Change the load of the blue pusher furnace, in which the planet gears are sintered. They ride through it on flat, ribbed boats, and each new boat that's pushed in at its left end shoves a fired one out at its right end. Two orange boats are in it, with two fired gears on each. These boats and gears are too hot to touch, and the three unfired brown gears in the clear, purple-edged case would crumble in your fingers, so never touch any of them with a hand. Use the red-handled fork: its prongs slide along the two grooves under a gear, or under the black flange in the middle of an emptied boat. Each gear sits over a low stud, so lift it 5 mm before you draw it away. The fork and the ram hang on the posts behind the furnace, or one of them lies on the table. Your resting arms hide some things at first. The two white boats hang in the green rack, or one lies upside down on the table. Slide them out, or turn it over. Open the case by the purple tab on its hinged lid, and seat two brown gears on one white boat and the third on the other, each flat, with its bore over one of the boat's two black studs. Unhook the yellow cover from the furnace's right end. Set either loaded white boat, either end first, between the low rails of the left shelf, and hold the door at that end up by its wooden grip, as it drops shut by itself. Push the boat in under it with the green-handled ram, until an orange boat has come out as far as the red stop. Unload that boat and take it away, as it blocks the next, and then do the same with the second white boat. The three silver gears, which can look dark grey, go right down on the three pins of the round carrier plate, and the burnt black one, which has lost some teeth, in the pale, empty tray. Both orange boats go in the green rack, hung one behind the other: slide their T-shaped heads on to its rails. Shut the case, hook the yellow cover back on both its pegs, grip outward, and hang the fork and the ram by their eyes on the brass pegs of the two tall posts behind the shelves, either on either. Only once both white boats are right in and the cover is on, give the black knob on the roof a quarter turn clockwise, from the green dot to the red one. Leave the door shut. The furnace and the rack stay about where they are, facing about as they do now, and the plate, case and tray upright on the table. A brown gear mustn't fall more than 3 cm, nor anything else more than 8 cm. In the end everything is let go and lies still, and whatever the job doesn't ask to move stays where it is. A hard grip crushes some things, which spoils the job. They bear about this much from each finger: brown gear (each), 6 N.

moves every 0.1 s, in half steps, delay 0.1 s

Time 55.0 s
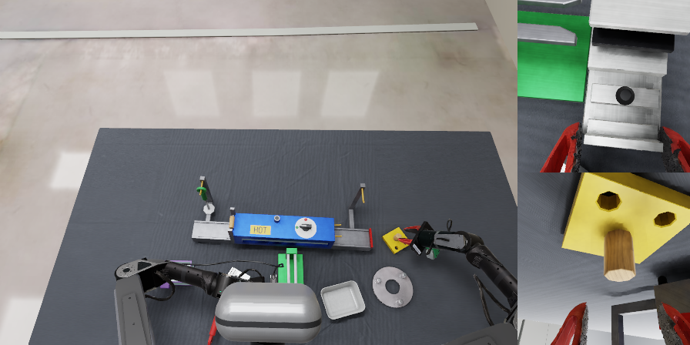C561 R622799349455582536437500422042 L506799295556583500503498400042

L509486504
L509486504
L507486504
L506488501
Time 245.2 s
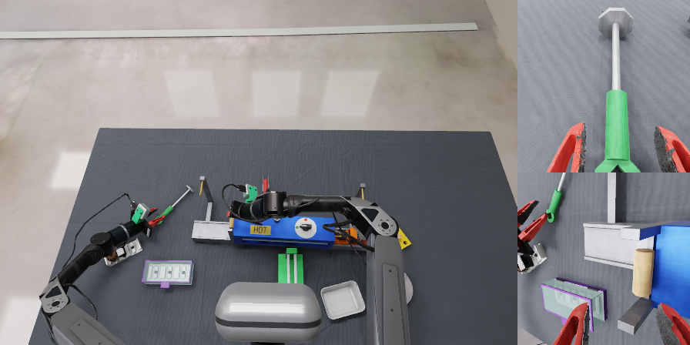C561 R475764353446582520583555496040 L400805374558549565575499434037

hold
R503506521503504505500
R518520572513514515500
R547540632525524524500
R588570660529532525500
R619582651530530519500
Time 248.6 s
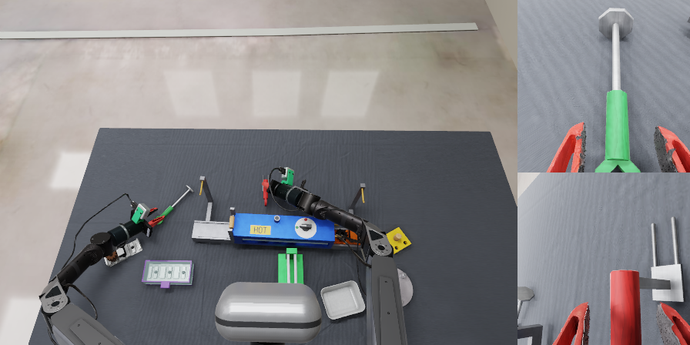C561 R502800400444557560571570500040 L400805374558549565575499434037

R484514507
R489510502
R494508501
R498508501
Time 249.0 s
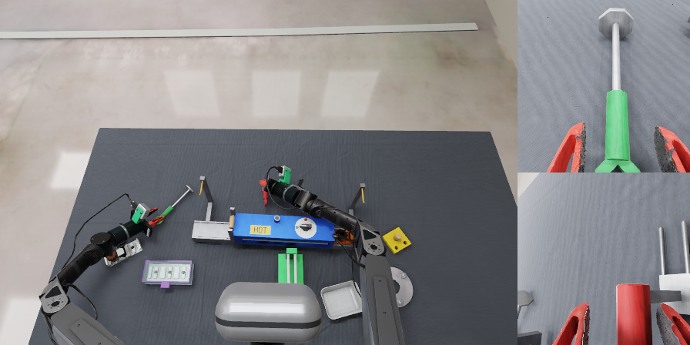C561 R500801402444557560571571500040 L400805374558549565575499434037

R498506500
R499506498
R499506498500500500460
R499506498500500500460
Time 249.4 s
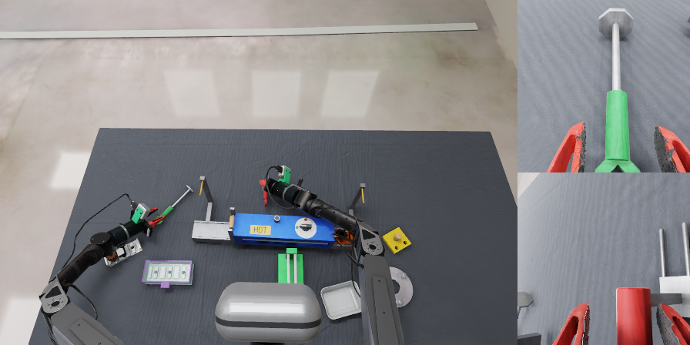C561 R499801402443557560571571500025 L400805374558549565575499434037

R499506498498500500475
R500504498498500500483
R500502498500500500483
R500502498500500500483
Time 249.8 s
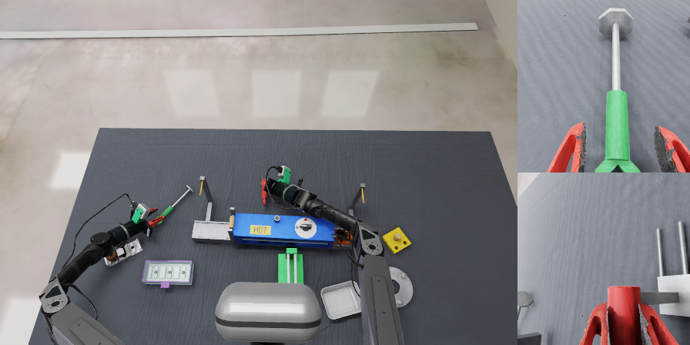C561 R499801402443557560571571500018 L400805374558549565575499434037

R502490499
R504478501
R503474503
R508468508
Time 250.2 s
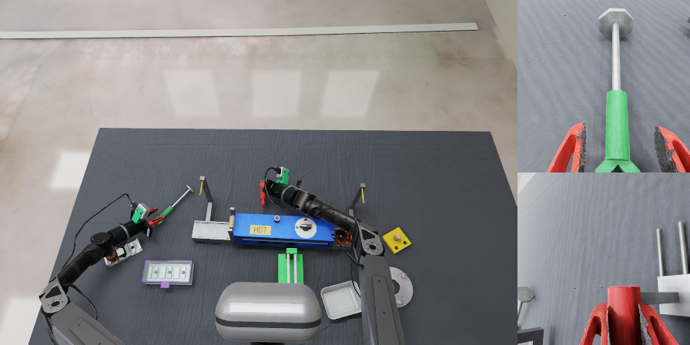C561 R498801400443557559571571500018 L400805374558549565575499434037

R508458510
R504464509
R503466507
R503464505
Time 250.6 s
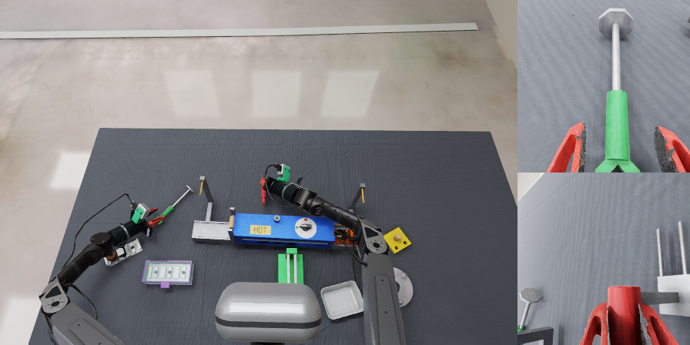C561 R498797401443558559571571499018 L400805374558549565575499434037

R505468505
R506476508
R504488507
R503490507
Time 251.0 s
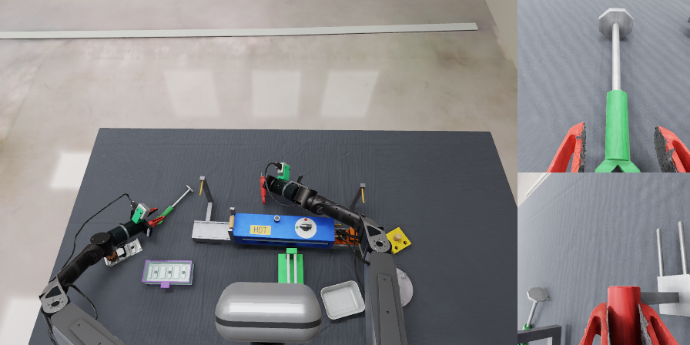C561 R498793401443558559571571499018 L400805374558549565575499434037

R503490505
R505490505
R503490505
R503494505
hold
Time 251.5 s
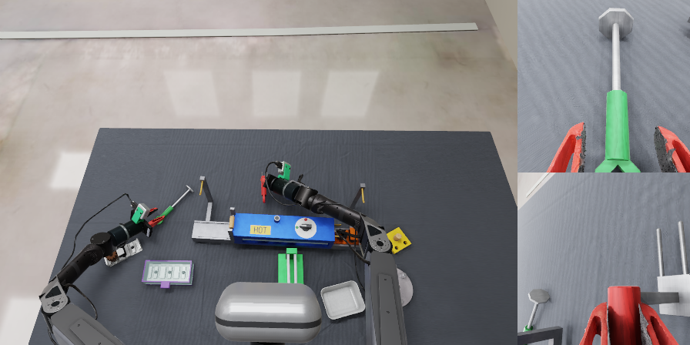C561 R499792401443557559571571500018 L400805374558549565575499434037

hold
hold
R508494500
R529482500
R562466500502502500490
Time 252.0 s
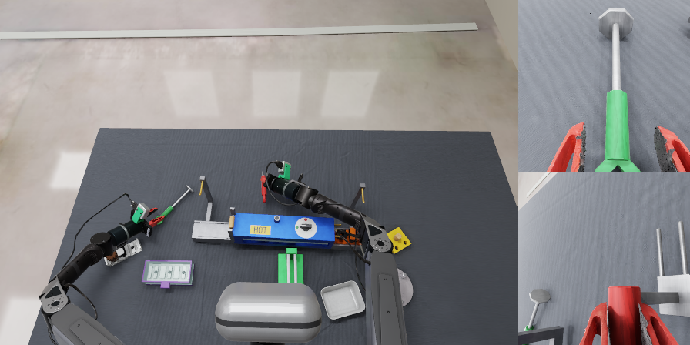C561 R499791401443557559570571500018 L400805374558549565575499434037

R597448500502504500490
R625434492502506500490
R642420479501508502490
R651412461501508502490
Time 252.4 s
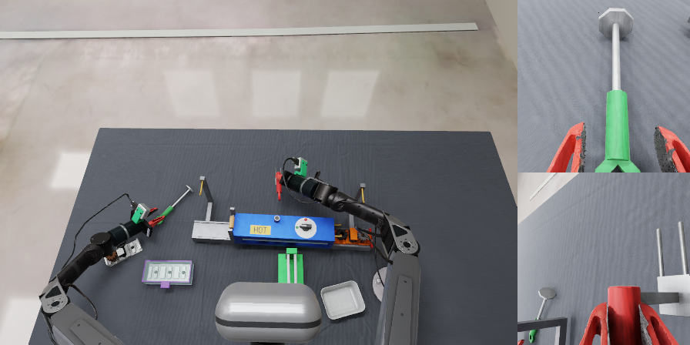C561 R516780399443556560570572500018 L400805374558549565575499434037

R654408445500506502490
R650408428500506502490
R639412415502508500490
R620420400502508500490
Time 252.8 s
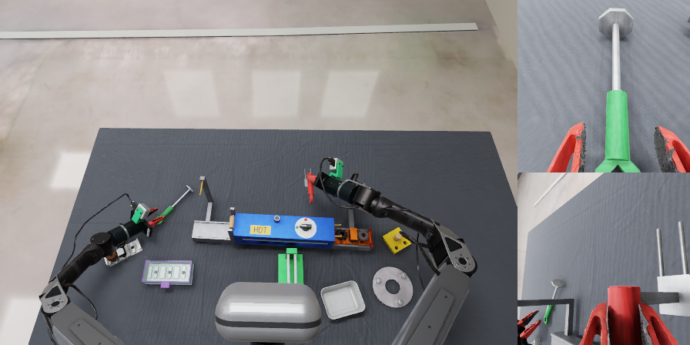C561 R542762386443555562568573498018 L400805374558549565575499434037

R602430398501506502490
R582442402
R565456414500504502490
R546468433
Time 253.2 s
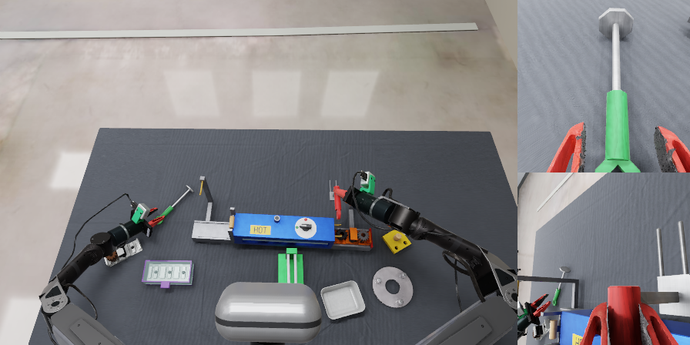C561 R559749366444554563567574496018 L400805374558549565575499434037

R528482459
R512492482
R503498495
hold
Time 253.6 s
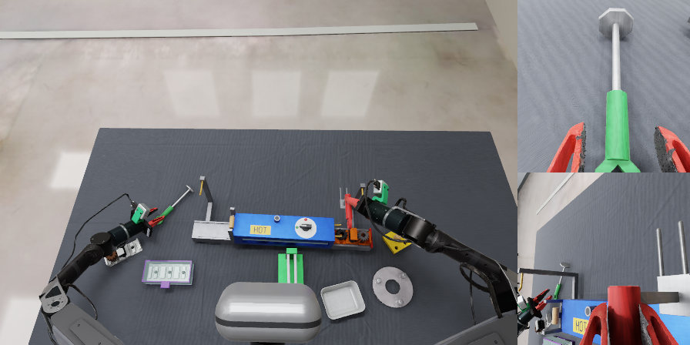C561 R564746359445554564567574495018 L400805374558549565575499434037

hold
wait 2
R502506499502502500490
R514522493501504502490
R529544482501506504490
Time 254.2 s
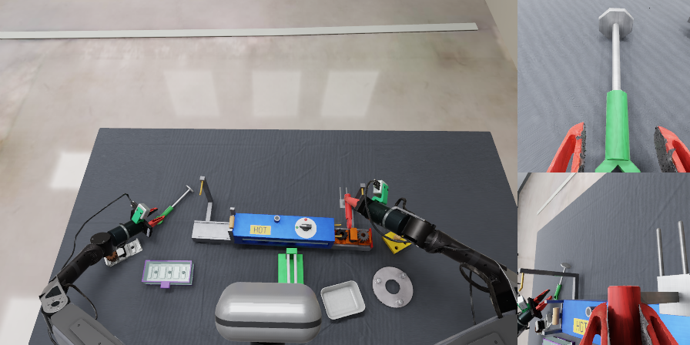C561 R564746359445552565567574497018 L400805374558549565575499434037

R548568470501510504490
R557578456501510502490
R562586436500508502490
R559586421
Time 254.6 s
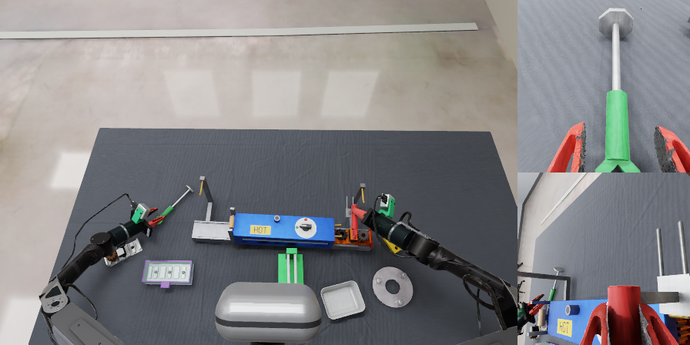C561 R573759352447549569564576495018 L400805374558549565575499434037

R556584408496500499490
R548574400497496497490
R540564398495496497490
R530552406493494496490
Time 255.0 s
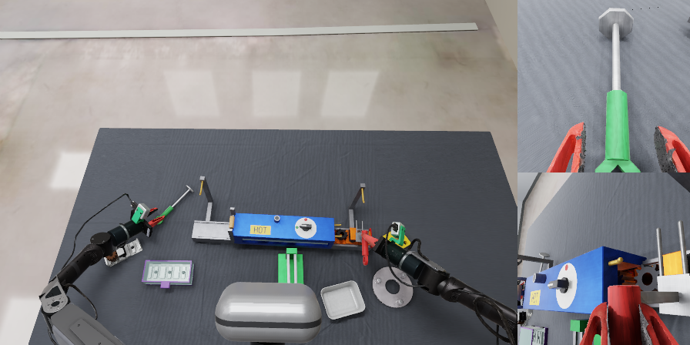C561 R582773334446550568565576496018 L400805374558549565575499434037

R520538424493494496490
R513522452494496499490
R505510477
R502504490
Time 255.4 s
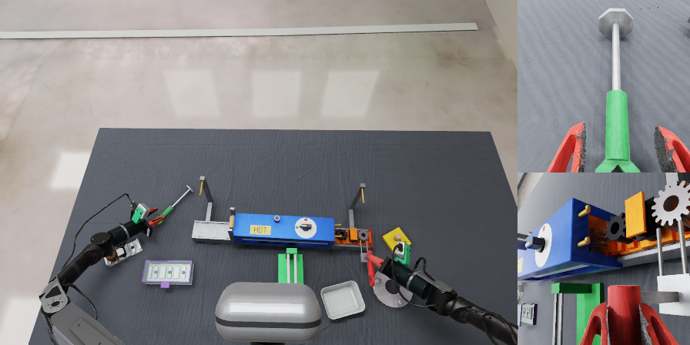C561 R584778324444553564566575495018 L400805374558549565575499434037

R501502496
hold
hold
R501504496
hold
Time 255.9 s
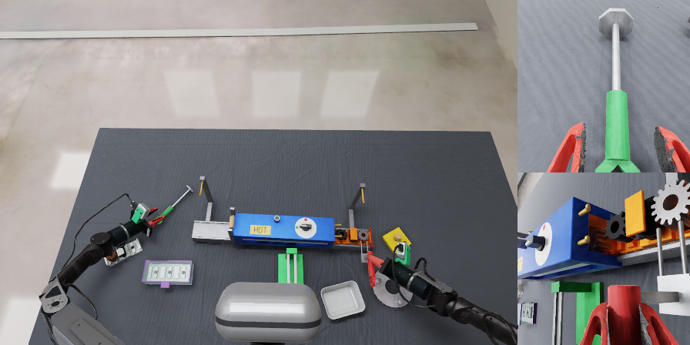C561 R584778323444553564566575496018 L400805374558549565575499434037

hold
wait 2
R500506498
R501512496
R499516494
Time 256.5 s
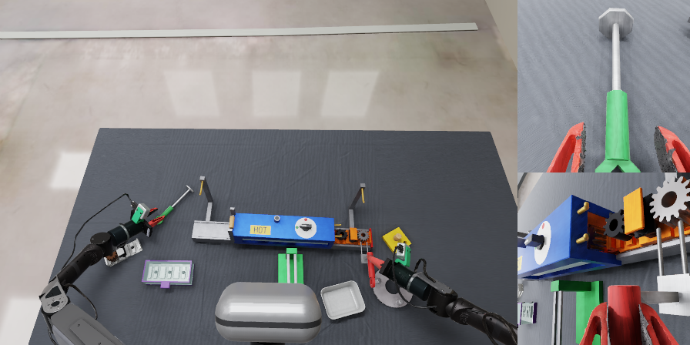C561 R584779323444553564566575495018 L400805374558549565575499434037

R501514496
R499512496499498498490
R499512496
R499512496
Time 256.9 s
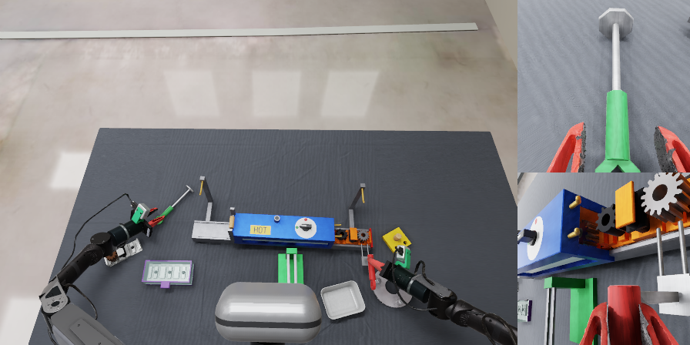C561 R585781321445554564566575495018 L400805374558549565575499434037

R499512498
R499510498
R499508498
R500508502
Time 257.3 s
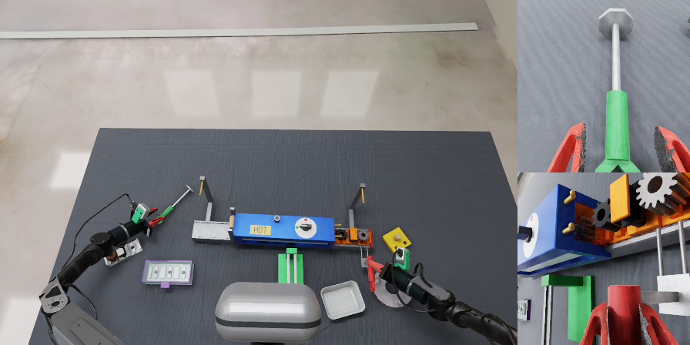C561 R585782320445554563567575495018 L400805374558549565575499434037

R499508504
R499508504
R499510504
R499510504
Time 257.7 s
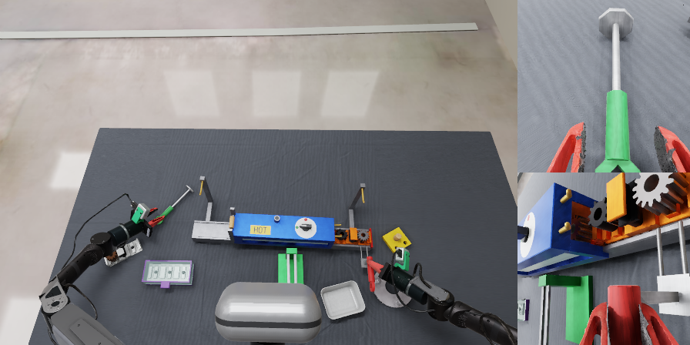C561 R585784321445554564567574495018 L400805374558549565575499434037

R497508503
R499506504
R499504506
R498504508
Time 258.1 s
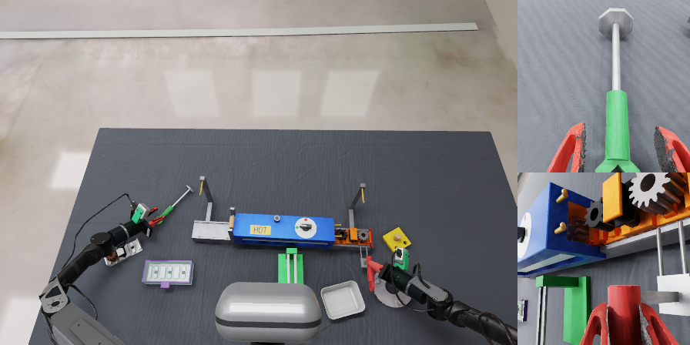C561 R585785321445554564567574495018 L400805374558549565575499434037

R498502510500498500490
R498502510
R498500510
R498498508
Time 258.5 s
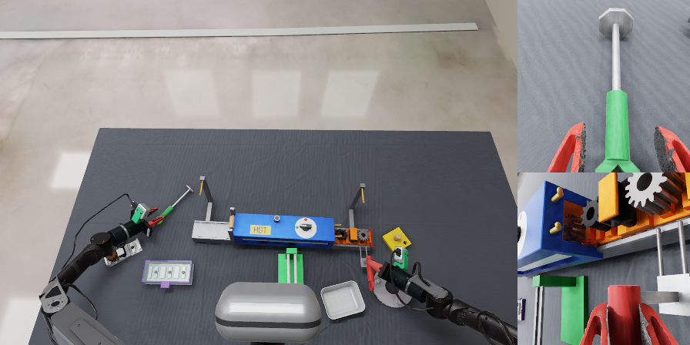C561 R585786322444555563567574495018 L400805374558549565575499434037

R497498503
R499498504
R499500504
R499500504
hold
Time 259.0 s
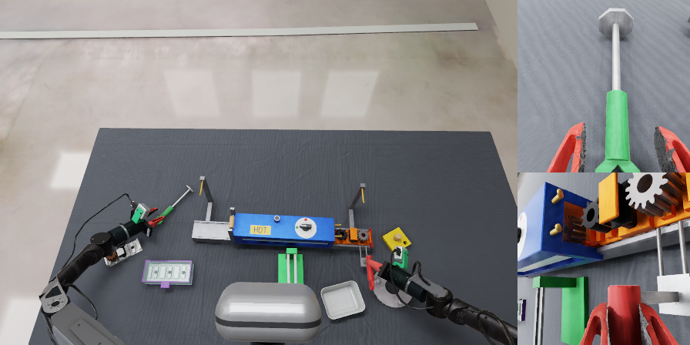C561 R585786322444554563567574495018 L400805374558549565575499434037

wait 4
R498504501
R497508503
R498506508
R500502510
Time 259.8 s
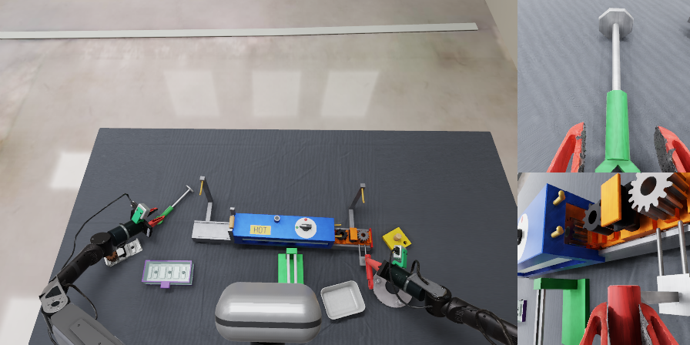C561 R585786323444554563567574496018 L400805374558549565575499434037

R500500510
R499498512
R501500513
R501500513
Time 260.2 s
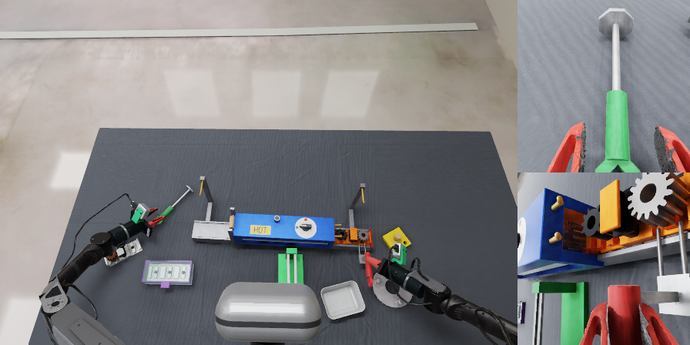C561 R585786325444554563567574496018 L400805374558549565575499434037

R500500516
R501498521
R500498518
R500500516
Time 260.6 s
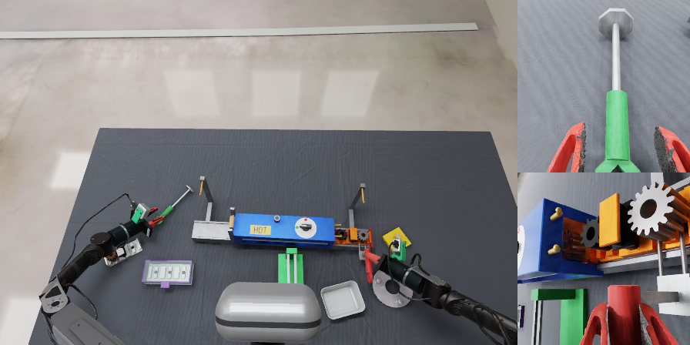C561 R585786328444554563567574496018 L400805374558549565575499434037

R500500516
R500500516
R500500510
R500502508
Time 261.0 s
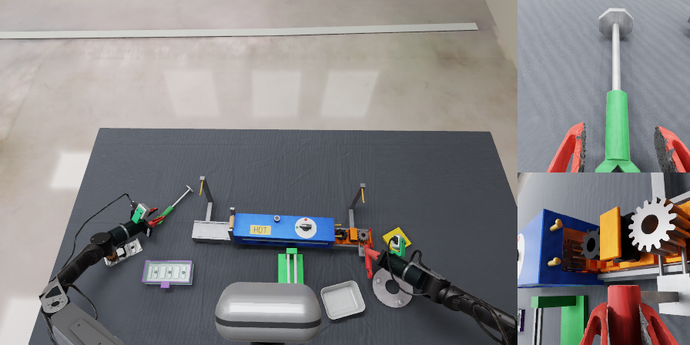C561 R585786331444554563567574495018 L400805374558549565575499434037

R502502511
R501500513
R500500510
R500500508
